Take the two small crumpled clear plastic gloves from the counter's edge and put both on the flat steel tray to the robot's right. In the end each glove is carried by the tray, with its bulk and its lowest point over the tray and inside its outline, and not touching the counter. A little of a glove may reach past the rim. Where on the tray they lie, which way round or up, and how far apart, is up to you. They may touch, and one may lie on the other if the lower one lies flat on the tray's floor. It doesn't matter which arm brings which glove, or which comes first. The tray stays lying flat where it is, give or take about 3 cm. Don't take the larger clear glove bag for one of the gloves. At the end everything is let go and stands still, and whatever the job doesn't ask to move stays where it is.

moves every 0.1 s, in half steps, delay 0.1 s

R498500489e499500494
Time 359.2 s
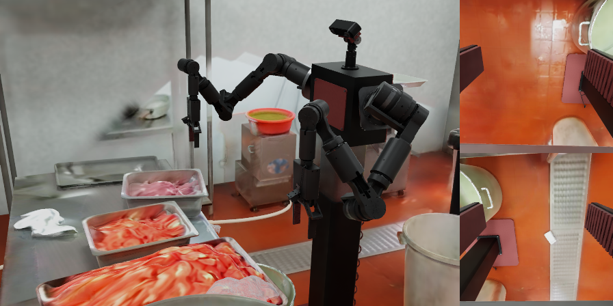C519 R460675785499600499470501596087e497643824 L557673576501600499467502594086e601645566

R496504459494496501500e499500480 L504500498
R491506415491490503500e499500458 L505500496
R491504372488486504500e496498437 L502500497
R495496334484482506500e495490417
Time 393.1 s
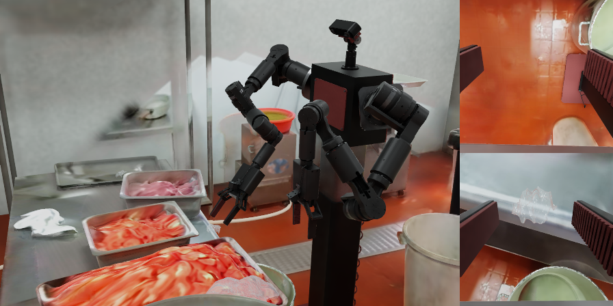C519 R490692633442569456439500579068e519618750 L557673576501600499467502594086e601645566

R486518488
R488518490
R489516491
R488516490
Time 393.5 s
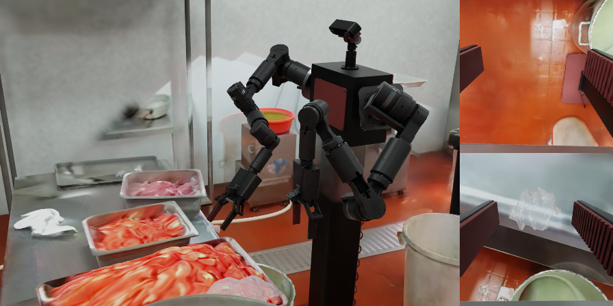C519 R487696631442569456439500579068e522618749 L557673576501600499467502594086e601645566

R489514491
R493512493
R496506495498500499460
R498502499498500499460
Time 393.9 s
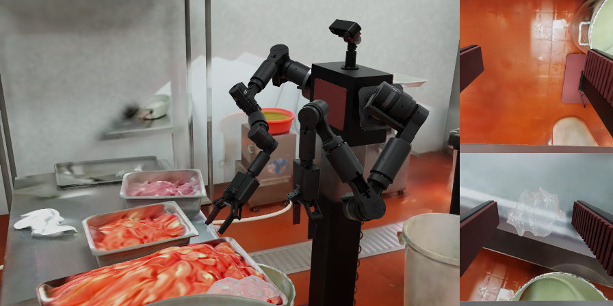C519 R486698629442569456439500579063e524618747 L557673576501600499467502594086e601645566

R499502502500500500464
R500502500500500500482
R499502502500500500482
R499500502500500500482
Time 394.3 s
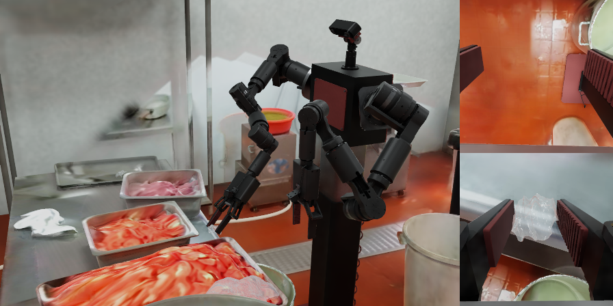C519 R486697628443568454438500578040e524618747 L557673576501600499467502594086e601645566

R504494505
R509486508
R512482510
R512480510
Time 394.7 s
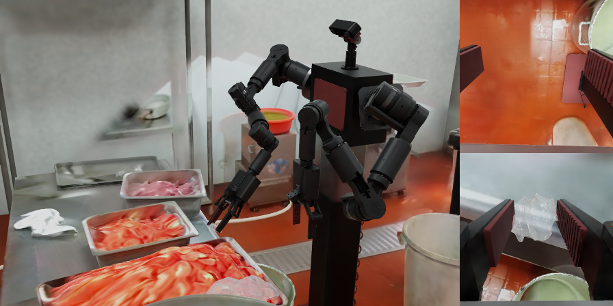C519 R487696630442568455438500579040e523618748 L557673576501600499467502594086e601645566

R513480509
R513480509
R513480509
R511480509
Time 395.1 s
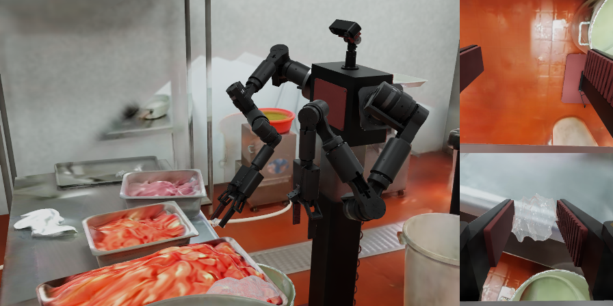C519 R490692632442568455438500579040e520618750 L557673576501600499467502594086e601645566

R511480509
R513480509
R508488505
R502496501
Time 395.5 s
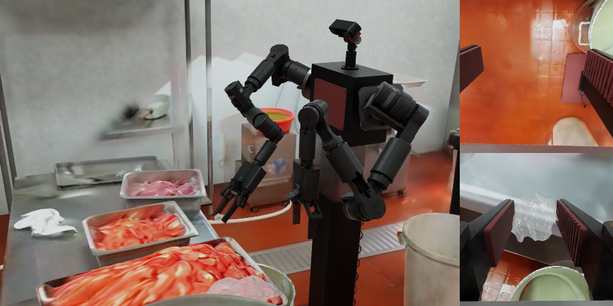C519 R492689634443568455438500579040e518618751 L557673576501600499467502594086e601645566

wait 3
R504494498e501500498
R512486493501498498490e504502498
R521474490501496496490e506506499
R527460484500494493490e507510500
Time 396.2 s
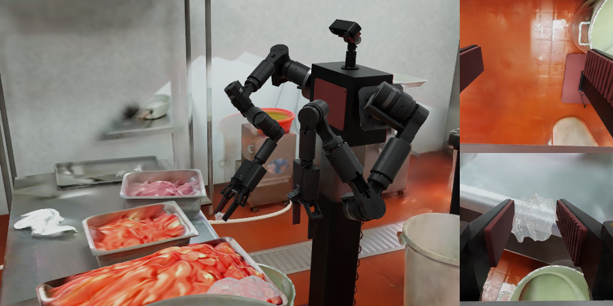C519 R493687633443569455438500578040e518618751 L557673576501600499467502594086e601645566

R529446481498492492490e510512499
R527430482497494491490e511514498
R519416486497494491490e514514497
R505404492496494492490e514516497
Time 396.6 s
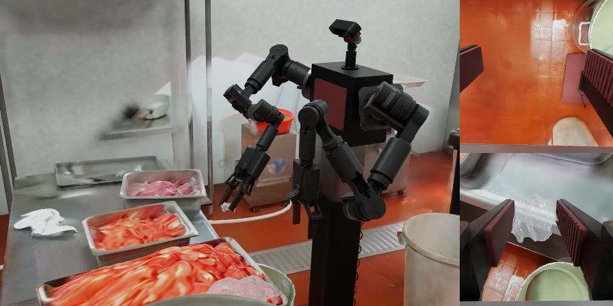C519 R498675630450572451433504574039e520620750 L557673576501600499467502594086e601645566

R487396498494494491490e513516499
R466392511494496491490e513516499
R446394527494500491490e513516499
R428400544493502493490e513516499
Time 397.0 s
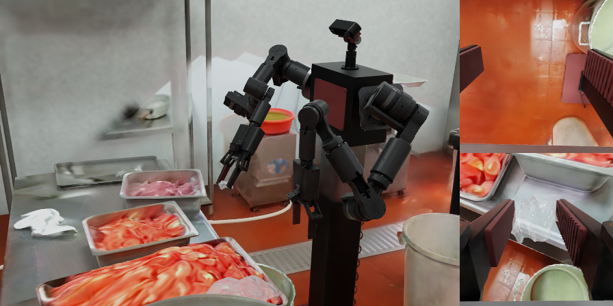C519 R494653631456572447430509571039e523624750 L557673576501600499467502594086e601645566

R410410560493504493490e509516501
R398424579494506494490e507514500
R394440595496510492490e507514500
R392456609497512493490e504512501
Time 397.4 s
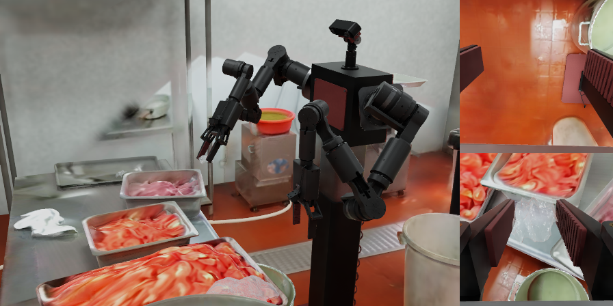C519 R476636644457572445431513571039e524627750 L557673576501600499467502594086e601645566

R397472617499512494490e503512502
R405488622500512493490e502512504
R418500621500512493490e501512506
R432508614500512493490e501512506
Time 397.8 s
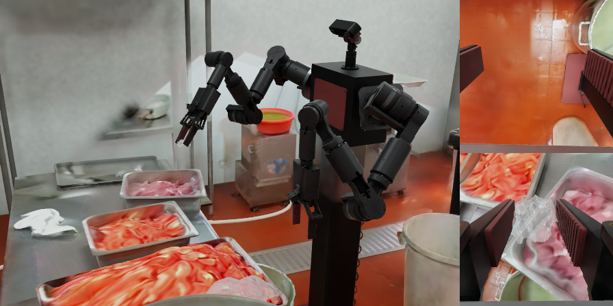C519 R456631668456574448436515575039e525629750 L557673576501600499467502594086e601645566

R446512601502512494490e499510504
R458514585501510496490e499508504
R473512563499506497490e501508503
R485508538e501504503
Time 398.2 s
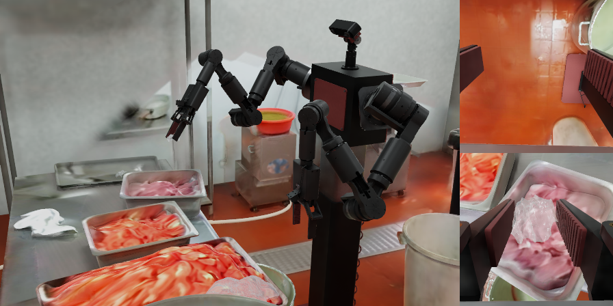C519 R446633687455575452442516579039e525631751 L557673576501600499467502594086e601645566

R495504516e500500500
R499502504
hold
hold
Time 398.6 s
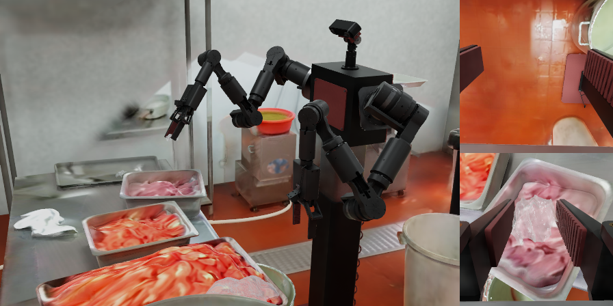C519 R445633690455575452442517580039e525632753 L557673576501600499467502594086e601645566

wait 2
R482514512503502499490e491506511
R438556543504508501490e468536548
R387608591507516504490e446572603
R358656643513520506490e436594659
R356680686516518505490e440594700
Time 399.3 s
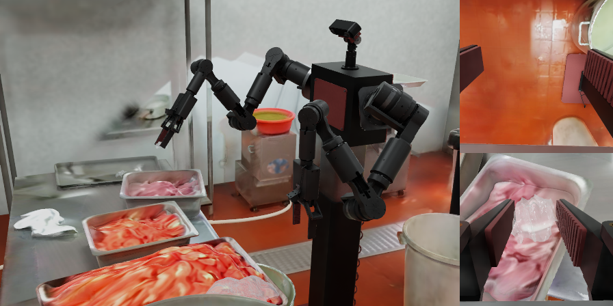C519 R429648702451576458448513584039e519640766 L557673576501600499467502594086e601645566

R374684714517516504490e454576726
R401670722516516501490e472550731
R432642709516512498490e487520709
R458604669513508499490e496500665
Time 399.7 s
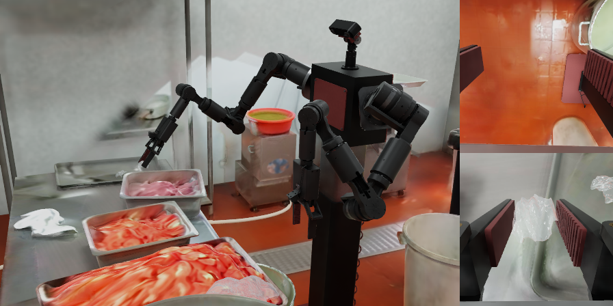C519 R406682742445578471458504591039e510654806 L557673576501600499467502594086e601645566

R477560607508506498490e501492604
R492524545e500494543
R498504511
R500500500
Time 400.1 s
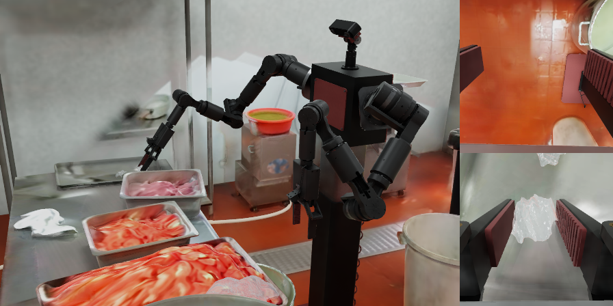C519 R402693761445580477461500592039e510654826 L557673576501600499467502594086e601645566

R501502498
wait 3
R500504500
R500510500
R500514500
R502514501
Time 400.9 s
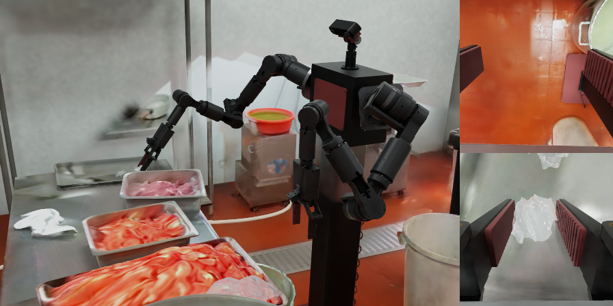C519 R401693760445580477461500592039e510654826 L557673576501600499467502594086e601645566

R502510501500500500530
R500504500500500500530
R500502500500500500526
R500500500500500500508
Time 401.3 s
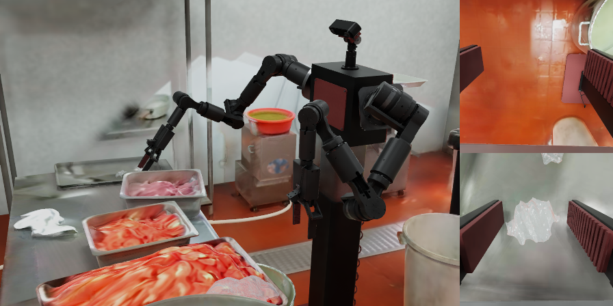C519 R401695760445580476461500592064e510654827 L557673576501600499467502594086e601645566

hold
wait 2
R503490502
R506478502
R508474503
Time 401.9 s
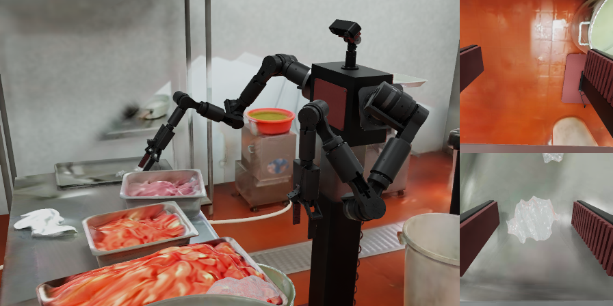C519 R402694760445580477461500592068e510654827 L557673576501600499467502594086e601645566

R507472504
R508472505
R508472505
R511474505
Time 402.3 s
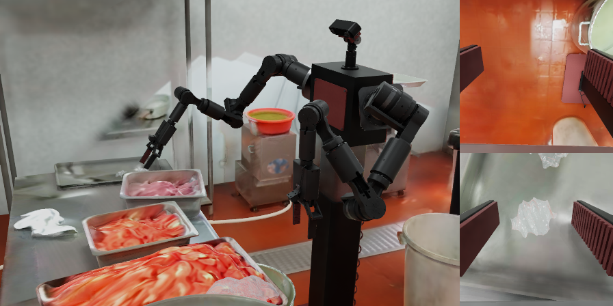C519 R404689761445580477461500592068e509654827 L557673576501600499467502594086e601645566

R511476505
R513476506
R514476507
R514476507
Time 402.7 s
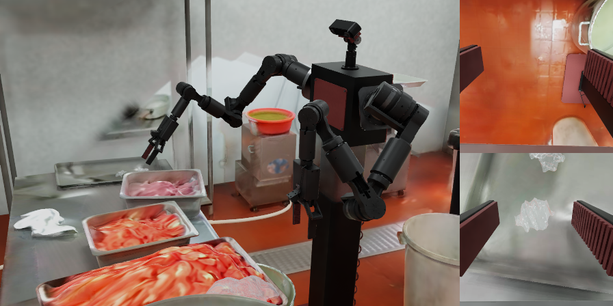C519 R407684762445580476461500592068e509653828 L557673576501600499467502594086e601645566

R514476507
R514476507
R514476507
R514478507
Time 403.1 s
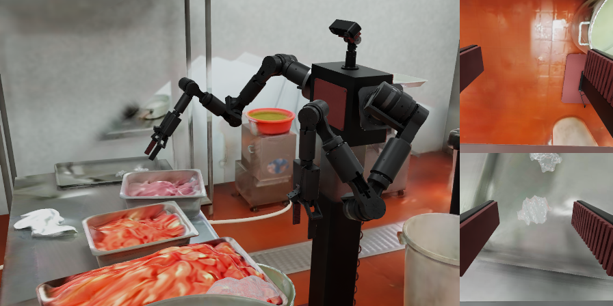C519 R410680764445580476461500592068e508652830 L557673576501600499467502594086e601645566

R514478507
R508486505
R502494501
hold
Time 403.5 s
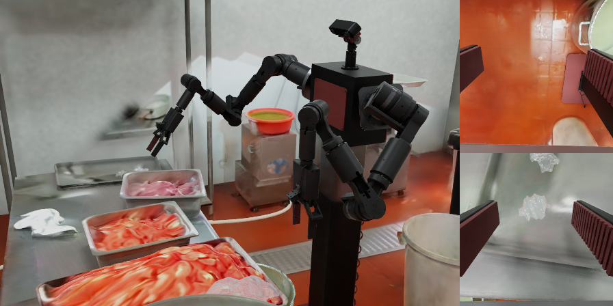C519 R412676765445580476461500592068e508652830 L557673576501600499467502594086e601645566

hold
hold
hold
hold
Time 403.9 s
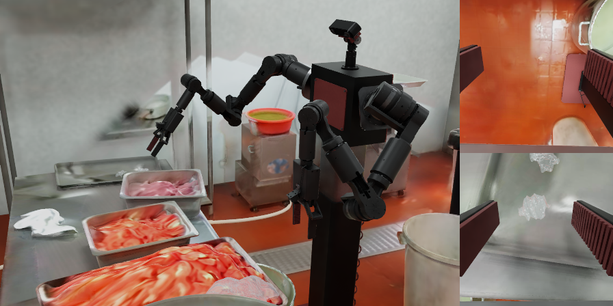C519 R412676765445580476461500592068e508652830 L557673576501600499467502594086e601645566

hold
hold
hold
hold
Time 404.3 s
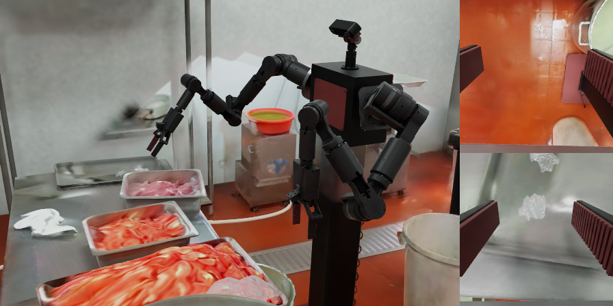C519 R412676765445580477461500592068e508652830 L557673576501600499467502594086e601645566

hold
hold
hold
hold
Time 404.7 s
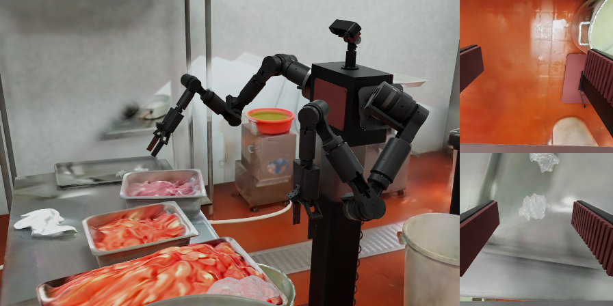C519 R412676765445580477461500592068e508652830 L557673576501600499467502594086e601645566

done
